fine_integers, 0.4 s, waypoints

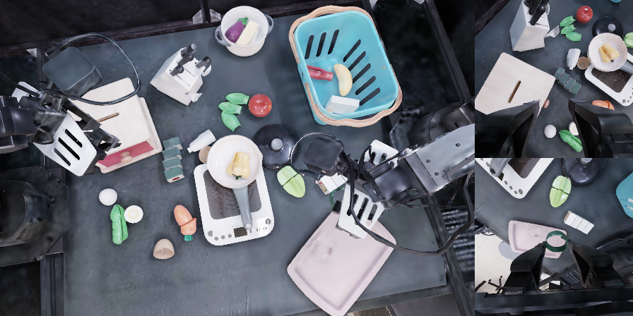R -91 -186 150, -1 6 -100, 78 -62 -5, 41. L 74 205 232, 25 -35 -90, -78 -63 2, 37. Camera -124 20 702, 24 -5 -97, -17 -99 1
-9067,-18554,14957,-27715,-13411,-298,4120,7356,20486,23181,25942,-12350,5706,3718

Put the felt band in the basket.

6311,-22122,18582,-26818,-13604,-860,3525,7356,20503,23188,25956,-12345,5731,3546
